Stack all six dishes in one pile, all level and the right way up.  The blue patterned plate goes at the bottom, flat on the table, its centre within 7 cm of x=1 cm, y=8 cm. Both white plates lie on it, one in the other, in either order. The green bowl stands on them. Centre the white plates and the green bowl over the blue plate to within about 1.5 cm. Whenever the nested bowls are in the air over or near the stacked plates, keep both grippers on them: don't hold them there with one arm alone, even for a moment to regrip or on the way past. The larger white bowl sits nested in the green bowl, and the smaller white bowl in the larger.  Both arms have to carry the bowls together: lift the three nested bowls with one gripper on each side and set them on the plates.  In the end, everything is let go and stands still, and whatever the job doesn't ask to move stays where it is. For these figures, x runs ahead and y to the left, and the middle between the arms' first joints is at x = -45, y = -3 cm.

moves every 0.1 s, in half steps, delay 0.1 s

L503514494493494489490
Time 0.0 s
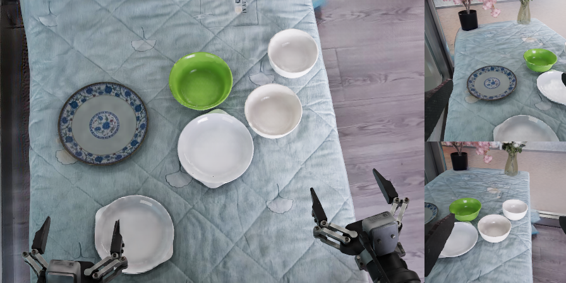C570 R547736321473525593596498528101e591713162 L449740307506529596600498494100e428708146

L503530490488488479490
L508550483481480466470
L509568475474476455476
L511576471469472449462
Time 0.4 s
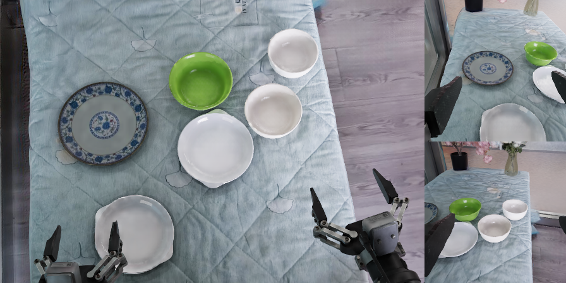C570 R547736321473525593596498528101e591713162 L451749304503541591596475508073e436711145

L505576472469470449474
L506572477471470449469e539518510
L502574476471470451480e520518516
L508578477471474451480
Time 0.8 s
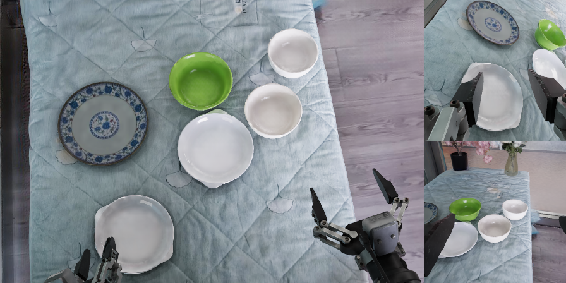C570 R547736321473525593596498528101e591713162 L453765298504560580576447536036e448715146

L506578479471472451488
L500574480471472453493e523524529
L500568482472472455500e499522530
L495560485477478466500
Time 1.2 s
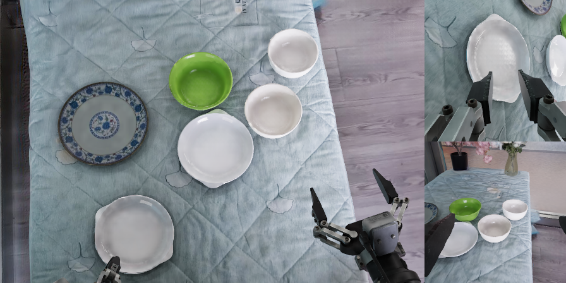C570 R547736321473525593596498528101e591713162 L455781293514573567545435561025e454719151

L497552488481482470500
L497538492486486476500e474508515
L494528495490488483500e451502509
L497516494493496493500
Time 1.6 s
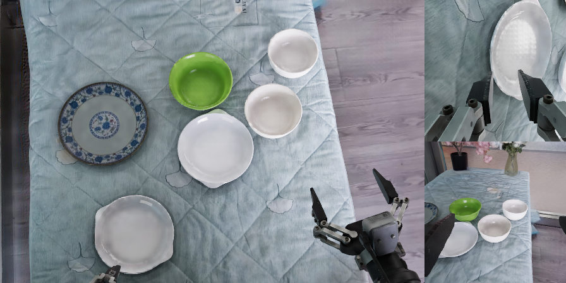C570 R547736321473525593596498528101e591713162 L455788291520576561525435572025e453721154

L502506498
hold
hold
hold
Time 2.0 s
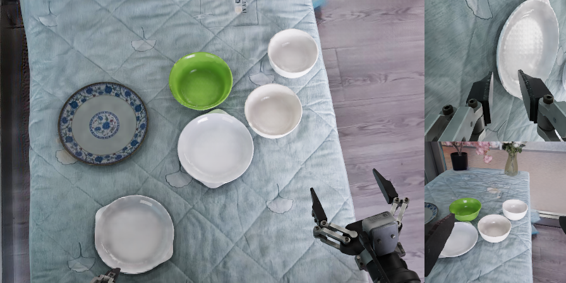C570 R547736321473525593596498528101e591713162 L455789291521577560525436573025e449721155

hold
L499510506
L499520512
L500526516e448500515
L500526516e436498516
L505526513
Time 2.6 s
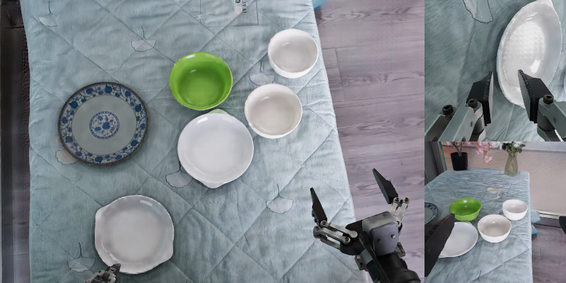C570 R547736321473525593596498528101e591713162 L455793294520577561525436573025e445722157

L509522513
L505516513e473502513
L503512510e467498513
L502508504500502502475
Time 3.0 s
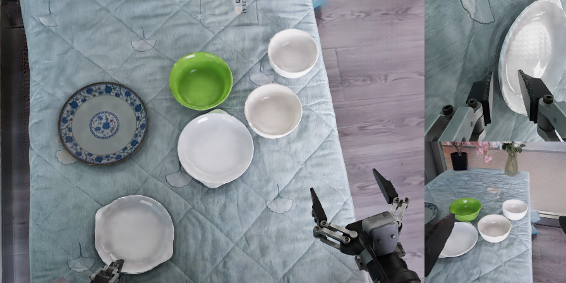C570 R547736321473525593596498528101e591713162 L455796296520577560525436573025e440722160

L504504502500502500475
L500500500502500500485
hold
hold
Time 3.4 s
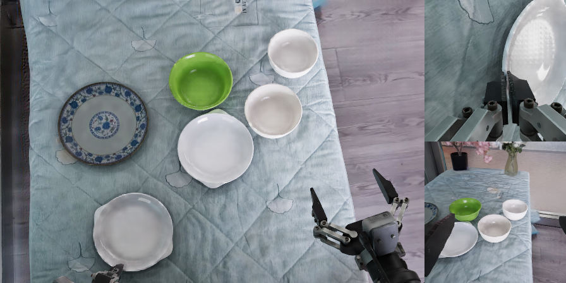C570 R547736321473525593596498528101e591713162 L456797296520577561525436573003e438722161

hold
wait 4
L507480509500504500498
L514460518500508500498
L539442552502516500498
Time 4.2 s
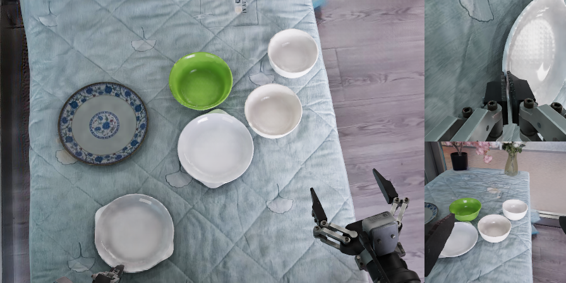C570 R547736321473525593596498528101e591713162 L457794297522577560527436572003e436723164

L560440579502522500498e471530586
L580458601502524498498e476538616
L586482607502526500498
L584502601500524500498
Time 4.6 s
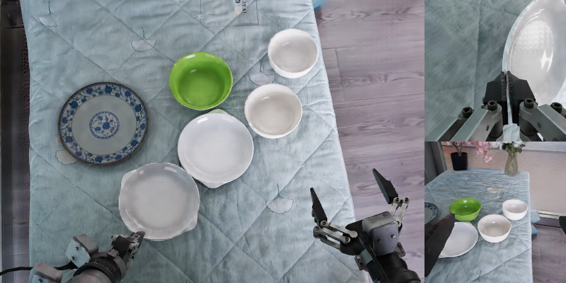C570 R547736321473525593596498528101e591713162 L471786314531577556538436567003e434728181

L581504597500520500498
L566512579500516500498e493508606
L556518566500516500498e483498593
L532522543498512502498
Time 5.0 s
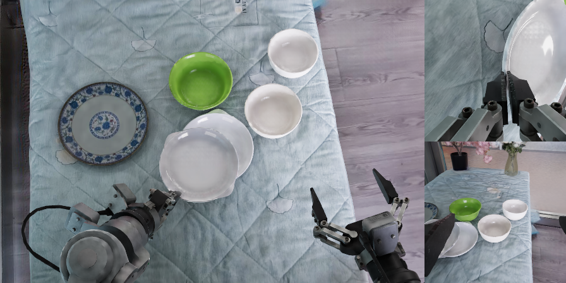C570 R547736321473525593596498528101e591713162 L485788330538577552546436561003e435732200

L525516533498508502498
L516508518
L509502507e487496513
Le483494504
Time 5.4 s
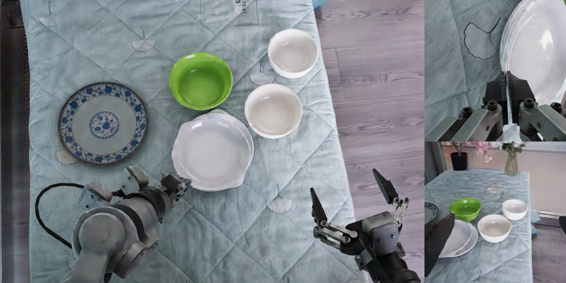C570 R547736321473525593596498528101e591713162 L488790334539577550548436561003e434732208

hold
hold
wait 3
L503506512502500500498
L508510525
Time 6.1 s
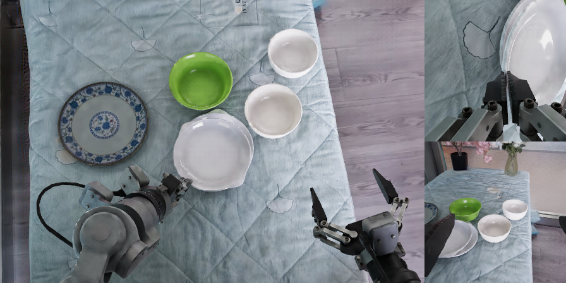C570 R547736321473525593596498528101e591713162 L488790335539577551548436560003e433731210

L511518529502500500498
L513520529e495494532
L508524519e487492525
L501522510
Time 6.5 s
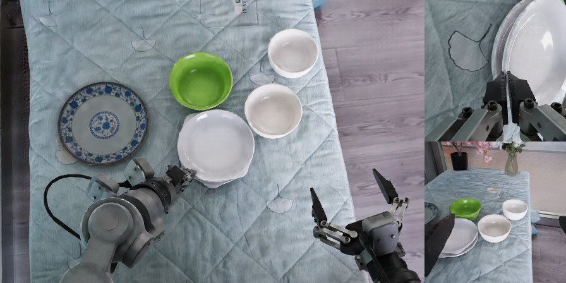C570 R547736321473525593596498528101e591713162 L490794341539576552548435559003e433731214

L502512504500500500514
L502504502500500500514
L504498502500500500511
L504498500e485494509
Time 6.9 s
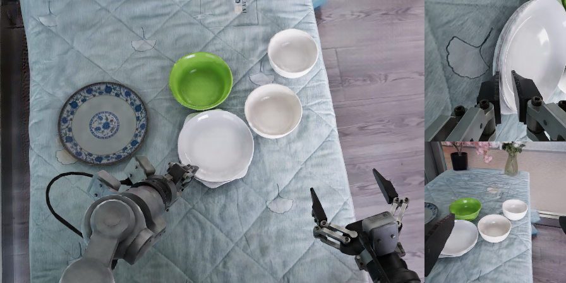C570 R547736321473525593596498528101e591713162 L490795342539576552548435559014e432730216

Le485494509
hold
hold
hold
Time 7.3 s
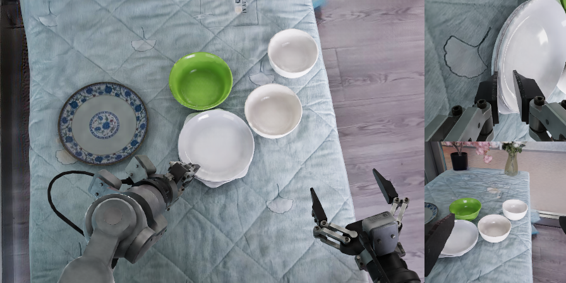C570 R547736321473525593596498528101e591713162 L490795342539576552548435559015e430729215

L489486485504494498500
L479472472508488497500
L457446467515478493500
L440424474521470490500
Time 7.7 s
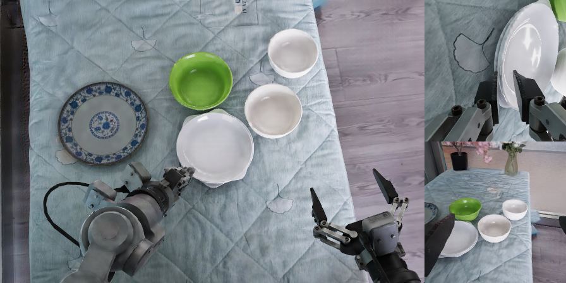C570 R547736321473525593596498528101e591713162 L486789338536572559541431559015e428729207

L401458486523466490500
L370502493521466490500
L352538493519464492505
L356546493517466490505
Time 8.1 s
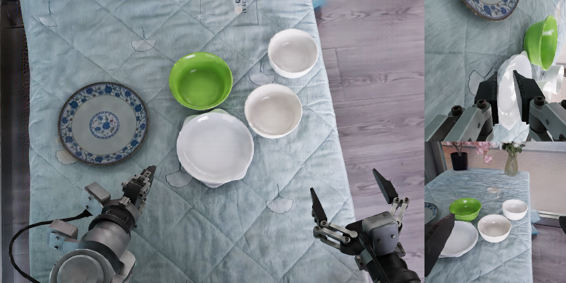C570 R547736321473525593596498528101e591713162 L463784338524557579521418553016e426728192

L382550490513472491500
L396546491511474495500e523504474
L430536493507482495500e526506485
L450530495504486496500
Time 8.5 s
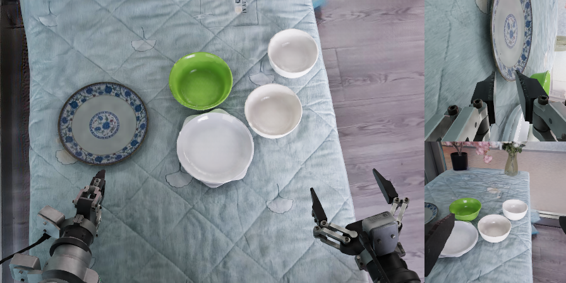C570 R547736321473525593596498528101e591713162 L444791337514548586508412548019e427728185

L472516497502492498500
L490510495
L498504498
hold
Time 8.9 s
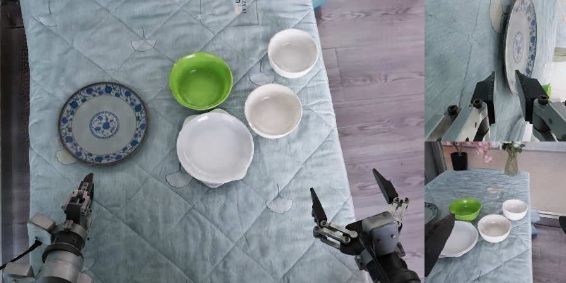C570 R547736321473525593596498528101e591713162 L441793337511547587506412547019e429729186

hold
L501508512
L502516524
L503516534
L504518537
L505514535
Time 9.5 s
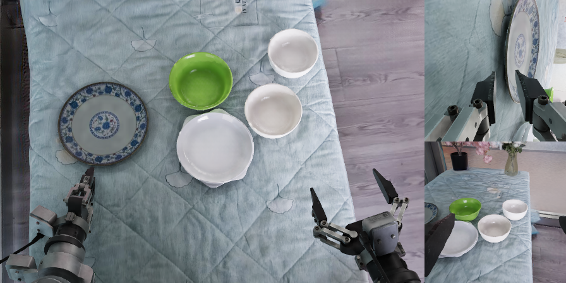C570 R547736321473525593596498528101e591713162 L441795343511547587506412547019e431730190

L505512533
L506508525
L504506521
L503504510500500500481
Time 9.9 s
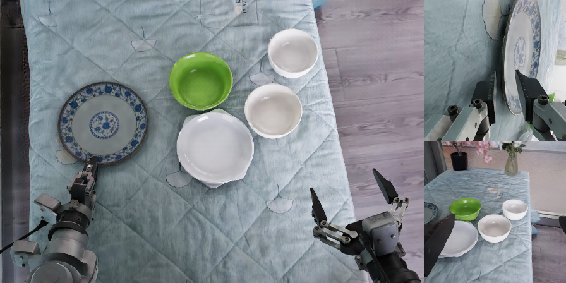C570 R547736321473525593596498528101e591713162 L441797348511547587506412547019e431731196

L502502504500500500481e491498505
L502502500500500500488e492498501
hold
hold
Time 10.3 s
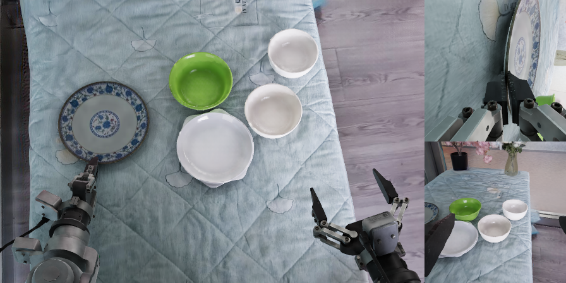C570 R547736321473525593596498528101e591713162 L441797348511547588506412547003e431731196

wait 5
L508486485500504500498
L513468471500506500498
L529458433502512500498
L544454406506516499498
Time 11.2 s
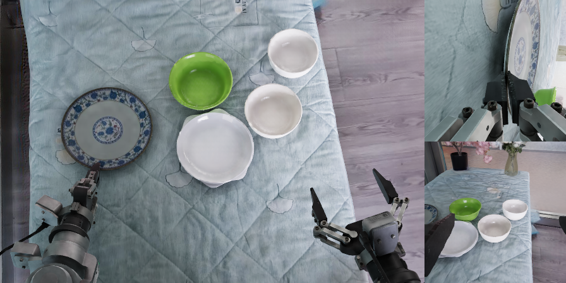C570 R547736321473525593596498528101e591713162 L444793342515548587508412547003e428728189

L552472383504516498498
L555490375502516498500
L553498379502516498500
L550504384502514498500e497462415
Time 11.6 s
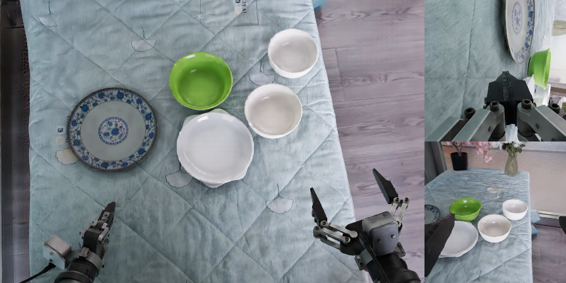C570 R547736321473525593596498528101e591713162 L454791318525545586513411543000e424722171

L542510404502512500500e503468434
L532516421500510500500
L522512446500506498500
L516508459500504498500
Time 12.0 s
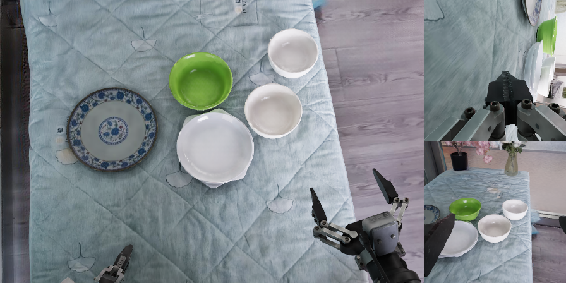C570 R547736321473525593596498528101e591713162 L462793302531545584516411542000e424717161

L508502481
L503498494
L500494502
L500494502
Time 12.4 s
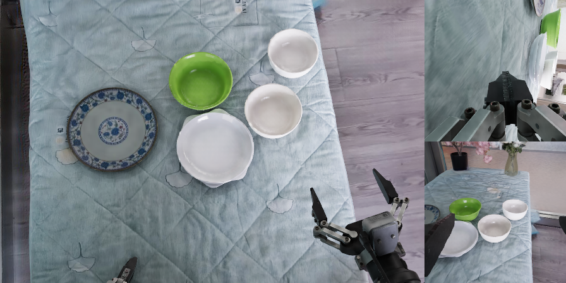C570 R547736321473525593596498528101e591713162 L463794300532545584516410542000e424716160

L500496502
L500496502
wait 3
L488494521500498500514
L478492540500494500507
L458486576500486502513
L448484597498482502508
L445482609500482500512
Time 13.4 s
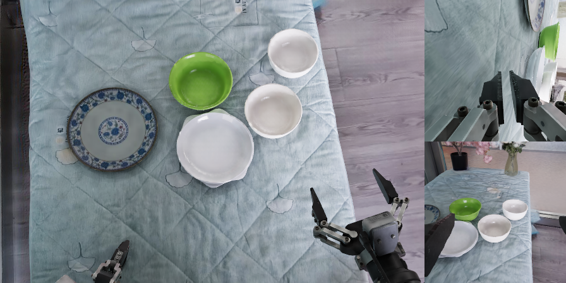C570 R547736321473525593596498528101e591713162 L456793311525547585513411545012e425720166

L445490607500482500507
L453502588498484500500
L460506572500486500500
L471508551500490500500e522520540
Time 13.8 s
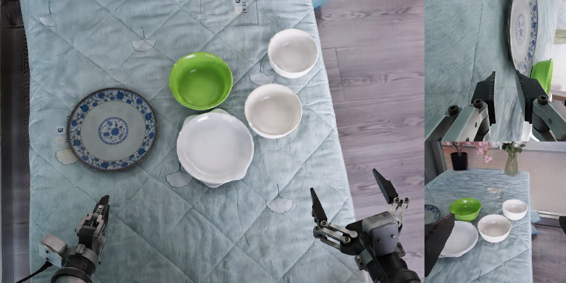C570 R547736321473525593596498528101e591713162 L447792329516547587509412546019e428726177

L480508536498494500500
L488504519
L495500510
hold
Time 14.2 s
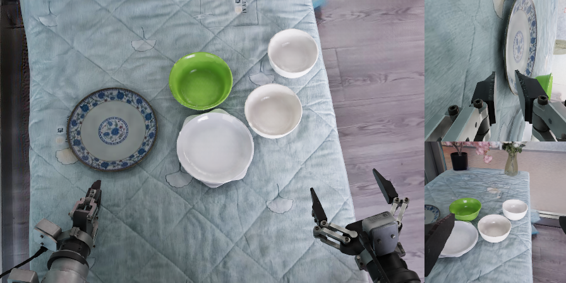C570 R547736321473525593596498528101e591713162 L444793334514547587508412547019e430728182

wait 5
L501508512
L501514526
L505514535
L504514537
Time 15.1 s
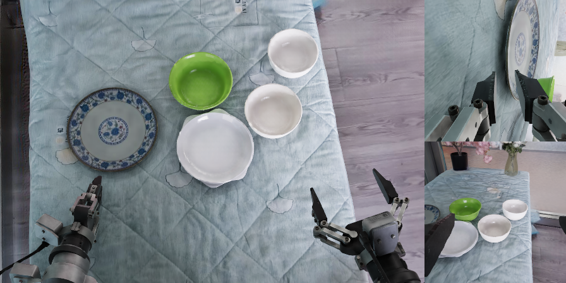C570 R547736321473525593596498528101e591713162 L445795338514547587507412547019e431729186

L505512535
L505510531
L506508525
L504506521
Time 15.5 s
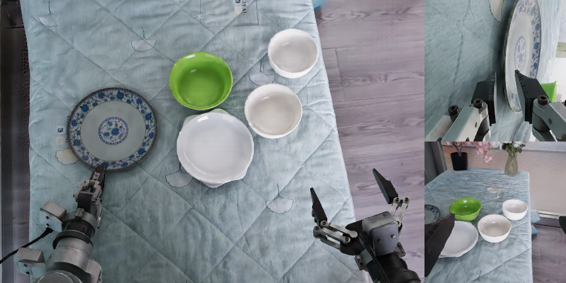C570 R547736321473525593596498528101e591713162 L445797344514547587507412547019e432731192

L503504510500500500481
L502500504500500500481e489498505
L502500500500500500489e488496501
hold
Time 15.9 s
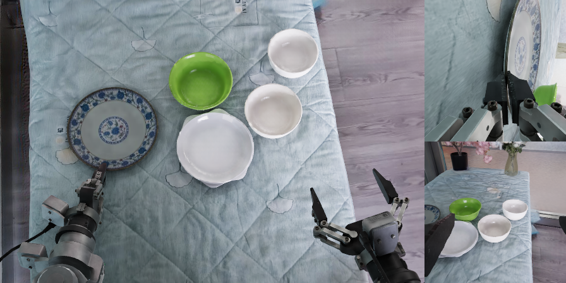C570 R547736321473525593596498528101e591713162 L446797346514547587507412547003e432731194

hold
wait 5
L505484486500502500498
L511468475502504500498
L524460438504510500498
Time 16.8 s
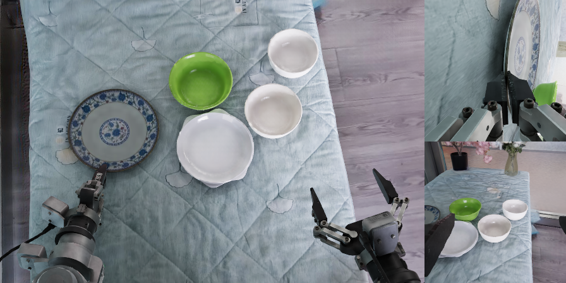C570 R547736321473525593596498528101e591713162 L447795343515548587508412547003e430729190

L533456411504514500498
L540474387502514498498
L544484384504514498498
L544498388504514498498
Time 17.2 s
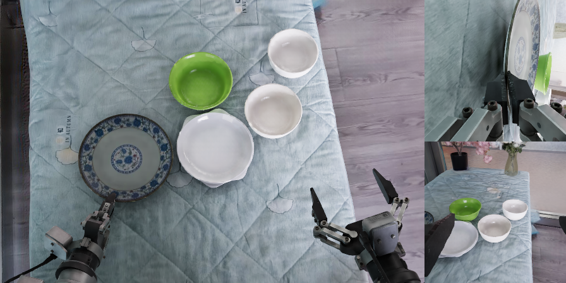C570 R547736321473525593596498528101e591713162 L454790322523546586512411544003e426724174

L541504394502514500498
L533510413502510500498
L527512428502508498498e505476452
L519512450500506498498e509486467
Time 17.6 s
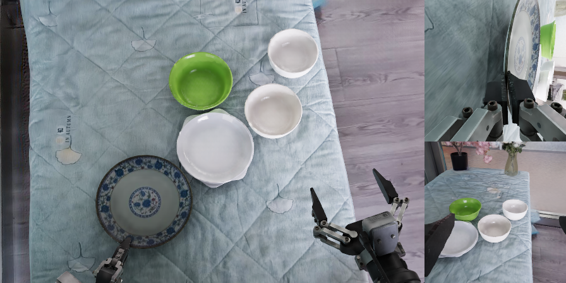C570 R547736321473525593596498528101e591713162 L461793304530545584516411542003e424718162

L512508465500504500498
L503498486
L502494498
L500492504
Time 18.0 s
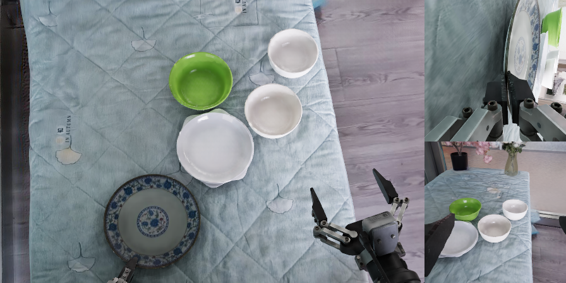C570 R547736321473525593596498528101e591713162 L463795299532545583516411542003e424716158

L500494504
L500494504
L500494504
L500494504
L500494504
L500494504
L498494504
L498496502
hold
